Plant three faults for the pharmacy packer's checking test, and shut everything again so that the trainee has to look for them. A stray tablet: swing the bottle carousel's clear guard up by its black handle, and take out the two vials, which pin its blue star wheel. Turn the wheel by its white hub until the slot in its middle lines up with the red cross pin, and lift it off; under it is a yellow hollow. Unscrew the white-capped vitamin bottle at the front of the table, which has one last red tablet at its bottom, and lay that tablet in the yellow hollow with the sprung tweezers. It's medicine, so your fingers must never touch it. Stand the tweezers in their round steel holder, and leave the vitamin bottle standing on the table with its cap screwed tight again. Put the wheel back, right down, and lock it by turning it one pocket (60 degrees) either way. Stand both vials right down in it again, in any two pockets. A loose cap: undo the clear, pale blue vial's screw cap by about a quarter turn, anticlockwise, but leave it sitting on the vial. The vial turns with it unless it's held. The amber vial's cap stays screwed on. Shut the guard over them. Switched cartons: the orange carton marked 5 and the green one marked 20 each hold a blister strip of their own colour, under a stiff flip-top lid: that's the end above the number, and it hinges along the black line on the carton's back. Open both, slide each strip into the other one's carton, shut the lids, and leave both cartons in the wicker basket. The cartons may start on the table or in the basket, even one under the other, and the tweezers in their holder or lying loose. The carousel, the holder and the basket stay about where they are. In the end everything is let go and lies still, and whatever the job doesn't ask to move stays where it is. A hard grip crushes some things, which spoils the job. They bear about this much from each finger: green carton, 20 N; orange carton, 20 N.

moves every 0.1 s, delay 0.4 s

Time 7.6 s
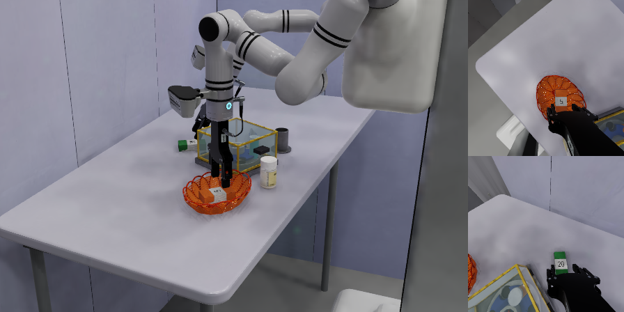C523 R474641612455589493485500599053e564564617 L491638533500600500461500592054e531574506

R497503501 L499505499499499501500
R498503499 L500506500
R498503498 L501506501e494498488
R498503498e498495507 L501506502e491497485
R498503497e497495508 L498505498
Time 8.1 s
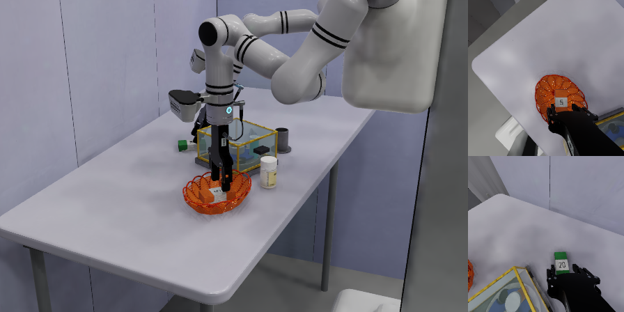C523 R473643612455589493486500599053e563562619 L491640533500600500461500592054e529573503

R497502501 L499505499
R497503501 L500506500
R498504499 L500506500e493496488
R498503498 L500506500e490495485
R498503497e497496504 L498505498
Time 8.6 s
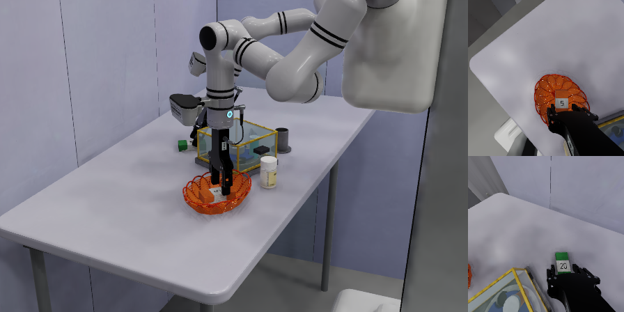C523 R472645611455589493486501599053e561561620 L491642534500600499460500592054e527573499

R498503497e497495504 L499505499
R497503501 L501506500
R497503501 L501506500e493496490
R498503499 L500506501e491495489
R499501497500499501494 L497502499500500500494
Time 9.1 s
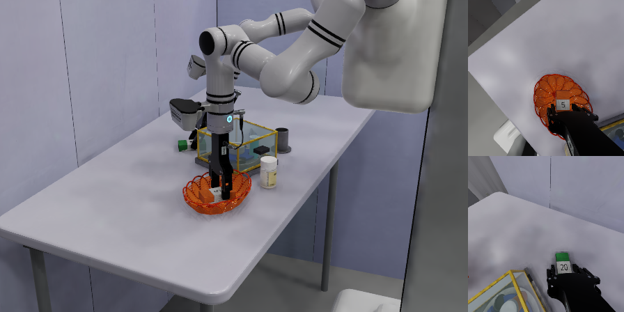C523 R471647611455589493486501599053e560560620 L491645534500600499460500592054e525571495

R500500497500499500494 L498500500501500500494
R501501498500500500487 L500500501501500500487
R500501498500500500487 L500500501500500501487
R500500498500500500487 L500500501500500501487
R500500499500500500491 L500501501500500500491
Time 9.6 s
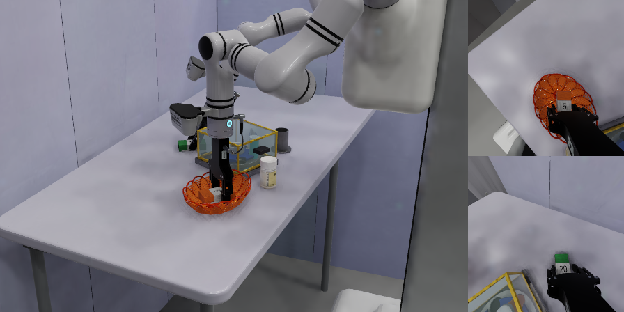C523 R470648612455589493486500599050e558559620 L491647533500600499460501592050e523570493

R500500499500500500494 L501501501500500500494
R500500499500500500494 L501501501500500500495
R500500500500500500494 L500500500500500500495
R500500500500500500504 L500500500500500500505
hold
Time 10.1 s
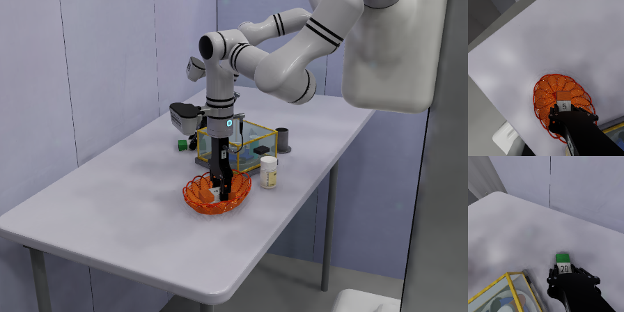C523 R470648612455589494486500599036e559559620 L491647534500600500460500592036e523570493

hold
R501486499 L500486500
R501473499 L500472500
R505459497501501501500 L499465502500511502500
R513453494501503500500 L501465504500522504500
R522453482 L503470506501534506500
R528457477501503499500e505499510 L504475507501542507500e485487485
R535468467501503499500e504502503 L505477507501544507500e484485483
R537475464502503500500 L502477508501545507500
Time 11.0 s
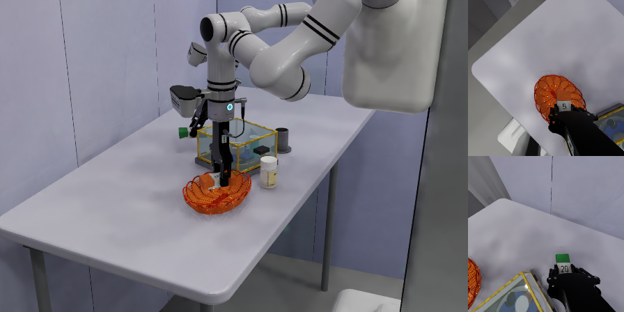C523 R472635608455589493487501599036e561559624 L492636535499600500470499595036e520568492

R539489460501503500500 L502476509504544508500
R538497458500503500500 L503476510508543509500
R527510471500503500500e502505492 L505477508515539509500
R514518483e501500502 L505477507521536509500
R504517499 L504478505525533508500
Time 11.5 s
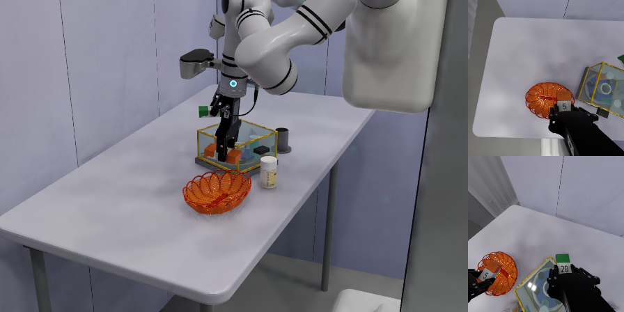C523 R489617590454589497494500600036e564561624 L494622540489599511554497584036e515561481

R501514502 L506478505527532506500e544495449
R499508503500501500514 L506478506528532505500e536498468
R500503502500501499514e490487511 L508477508528532504500
R499500501500501500511e486484513 L508474510529533504500
R498499504 L508472511530534504500
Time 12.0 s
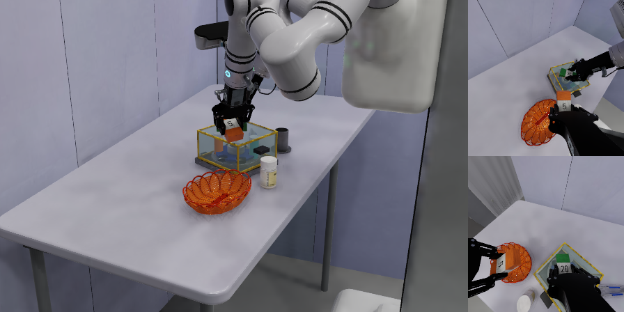C523 R497624581454589498496500600036e565563622 L497610546496585553597490523036e522557461

R499500503 L507481510518520501500
L504491507506505499500
Re496495503 L502498502
Re496495503
hold
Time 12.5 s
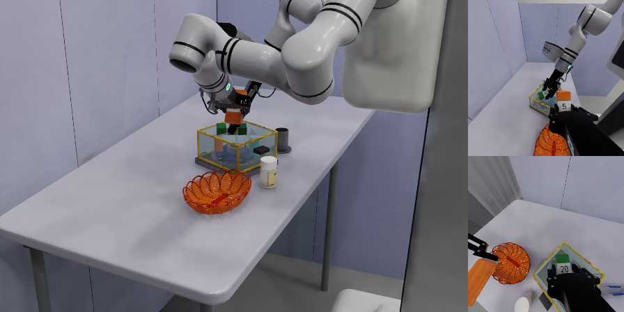C523 R497624581454589499497500600049e563561625 L500600548525557578595500469036e526557458

hold
hold
hold
hold
hold
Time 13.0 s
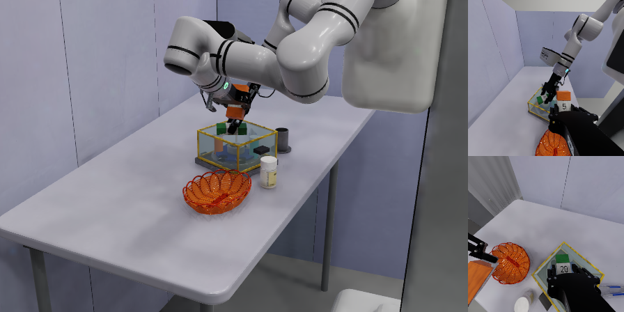C523 R497624581454589499497500600049e563560625 L501599550528554579594500467036e524557459

hold
R506487500500499500500
R512474500501498499500
R514460499504482495500
R515453497508467490500
R513447498509460488500
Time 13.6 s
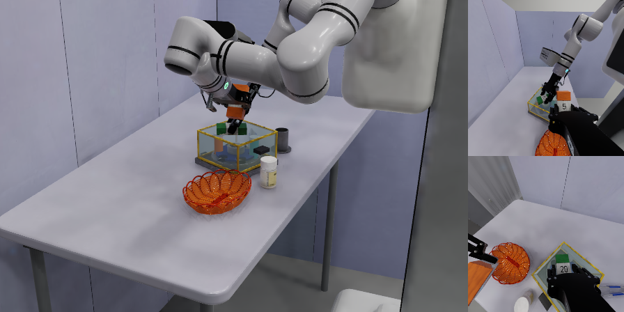C523 R497624581455589499497500600049e562558626 L501599550528554579594500467036e524558459

R514445496510457487500
R514444497510457487500 L505500514
R514444495510457487500 L511500527
R512450496509463489500 L518500543
R511456495507468491500 L520500551
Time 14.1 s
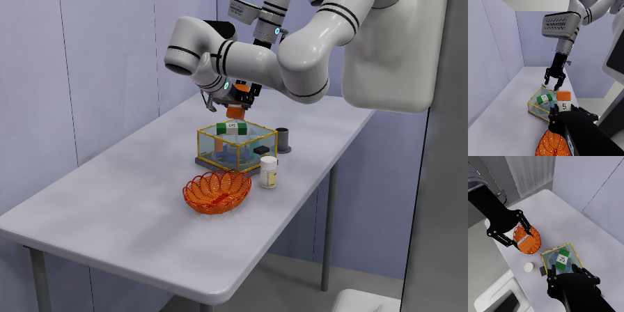C523 R505603579472595490449494586049e552542630 L501599550528554579594500467036e524558460

R506476498504483495500 L518499547
R501492499501496499500 L514499538
Re500493502 L508499521
Re501493502 L504499508
hold
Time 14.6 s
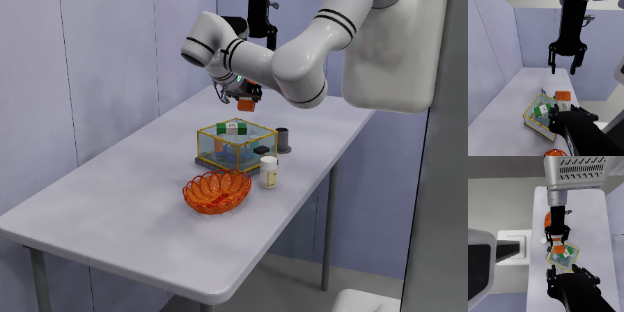C523 R512579577497600494406499535049e540518623 L508599567527554579595499468036e524562465

hold
hold
hold
hold
hold
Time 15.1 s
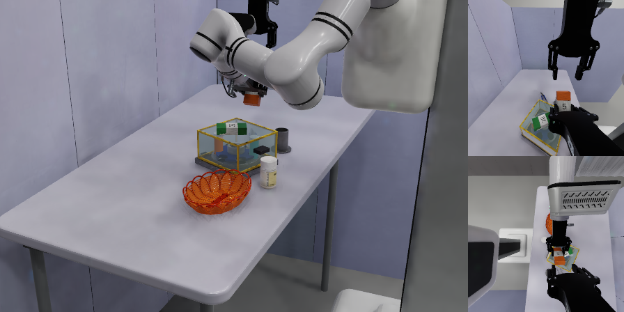C523 R512578577498600495406500533049e540515622 L511599574527554580595500467036e523564469

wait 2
R500512498
R499524497
R500526497
R500522498
R500520498
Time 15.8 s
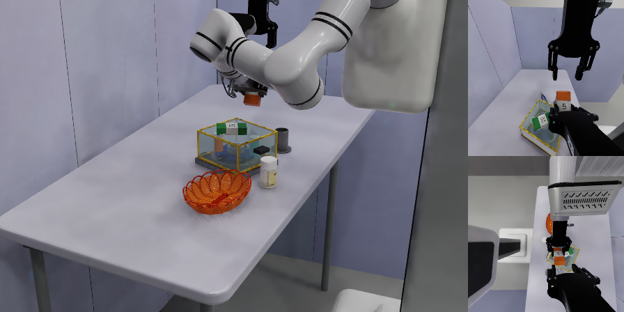C523 R512579577498600495406500533049e540516622 L511599574527554579594500467036e523564469

R500520499
R500512499501500499494
R501504500501500499494
R500500499500500500487
R500500500500500500487
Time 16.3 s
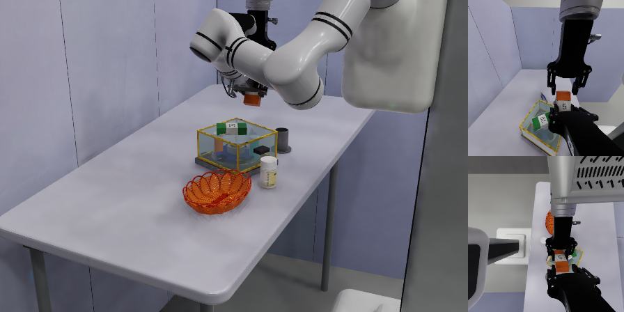C523 R511591576498600495406500533049e541522622 L511599574527554579594500467036e523564469

R500500500500500500491
hold
hold
hold
R500499500489500504506
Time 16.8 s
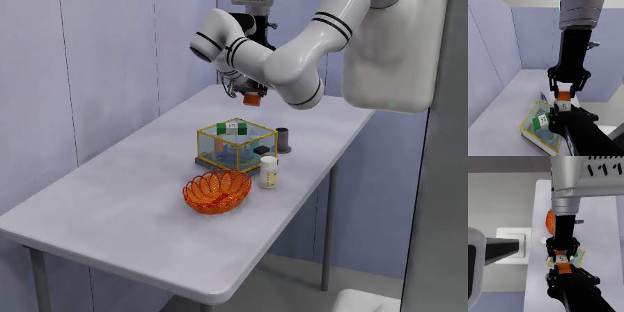C523 R511592576498600495406500533036e542525625 L511599574527554579594500467036e523564469

R500498500479500507500
R500497502474501508500
R500497502474501508500
R500497502473502508500
R501498502473502508500
R501498502473502508500
R501498503474502507500
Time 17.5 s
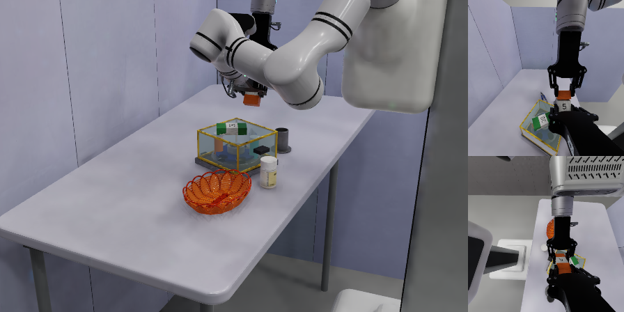C523 R511590576488593465405499531036e555535638 L511599574527554579594500467036e523564469

R501498502474502506500
R501499502473502506500
R501499502473502507500
R501499502473502506500
R500499501484502503514
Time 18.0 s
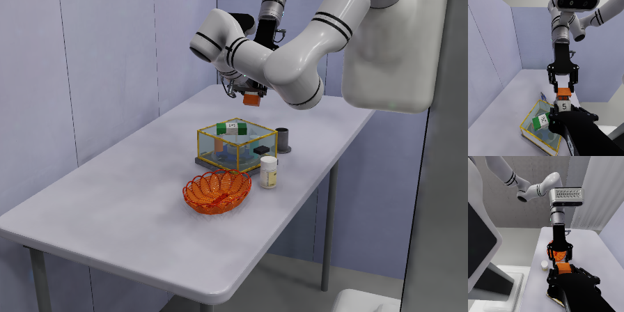C523 R512589577476568431405498531036e578551647 L511599574527554579594501467036e523564469

R500500500494502499512
R500499499499500500508
R500499499
hold
hold
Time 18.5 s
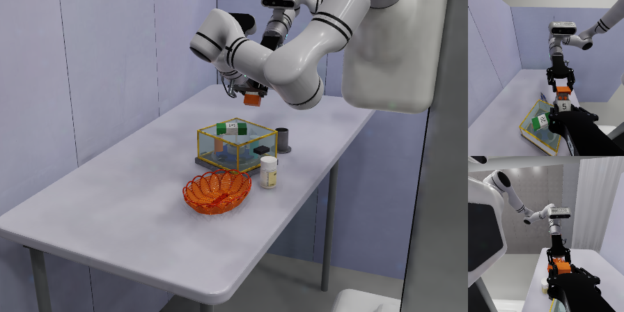C523 R512589579469537412406500533043e589562641 L511599574528554579594500467036e523564469

R499500496515500495500
R498502493530500490500
R496500493538498492500
R495502496540498491500
R494500495539497492500
R494498494539496492500e417442461
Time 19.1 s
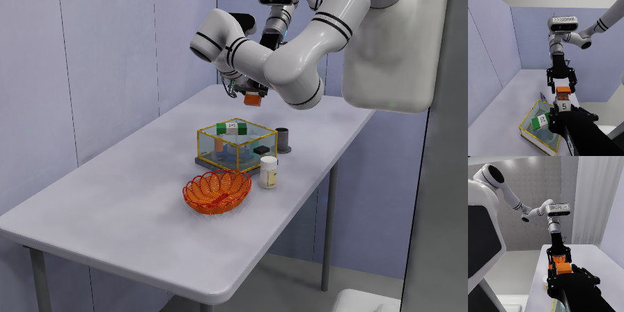C523 R512589577472549417406504534047e585559642 L511599574528554579594500467036e523564469

R494497493539496490500
R495496490538496490500
R497496492522497495494
R499497494507497499494
R500500502501500500487
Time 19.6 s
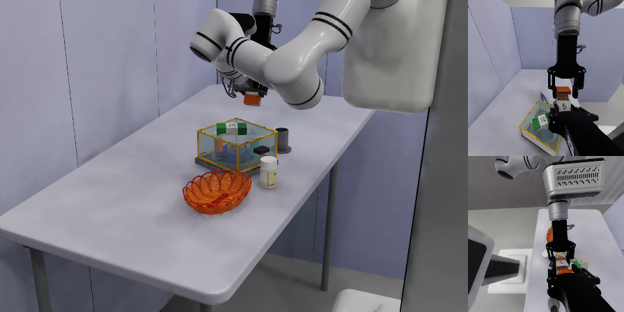C523 R511591575489594467407502536047e555534639 L511599574528554579594500467036e523564469

R500501501501500500487
R500500501501500500487
R499500501500500500487
R500500500500500500487
R500500500500501500488
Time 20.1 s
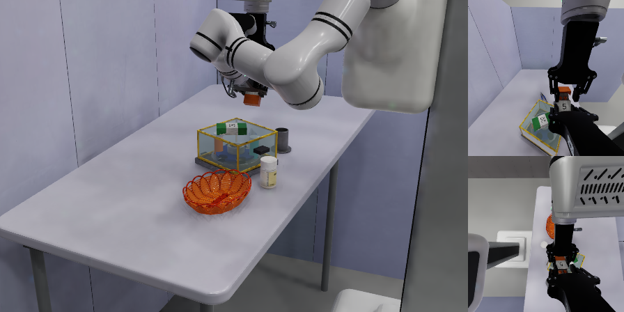C523 R510590572497600492406500533036e540522621 L511599574528554579594500467036e523564469

R499500500500500500493
hold
hold
hold
hold
